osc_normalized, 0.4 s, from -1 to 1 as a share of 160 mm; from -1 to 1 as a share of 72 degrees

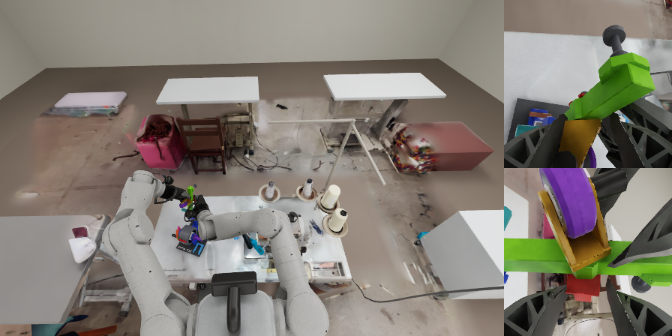R 563 239 264, 84 44 -32, 42 -15 90, 37. L 554 279 289, 22 -51 -83, -16 -86 48, 44. Camera -71 -56 1216, 66 -2 -75, -5 -100 -2

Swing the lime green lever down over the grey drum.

[-0.001, 0.000, -0.003, 0.000, 0.000, 0.000, 0.05, 0.000, 0.000, 0.001, -0.004, 0.000, 0.000, -0.13]
